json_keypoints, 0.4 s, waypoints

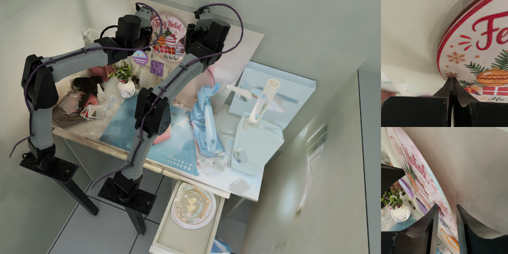R 554 -185 346, 67 72 -18, 71 -69 -16, 23. L 552 -27 299, 97 -2 -25, -3 -100 -3, 0. Camera -215 -409 958, 54 10 -84, 33 -94 9
{"right": {"points": [473.6, -272.1, 367.7, 538.6, -170.7, 349.1, 568.6, -200.1, 342.4]}, "left": {"points": [435.5, -24.9, 328.4, 551.6, -37.1, 298.5, 552.1, -17.1, 299.2]}}

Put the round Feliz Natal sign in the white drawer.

{"right": {"points": [448.1, -256.0, 386.2, 521.3, -162.1, 368.2, 535.6, -175.9, 365.7]}, "left": {"points": [420.3, -18.7, 327.0, 536.8, -31.8, 299.4, 537.4, -11.8, 299.5]}}
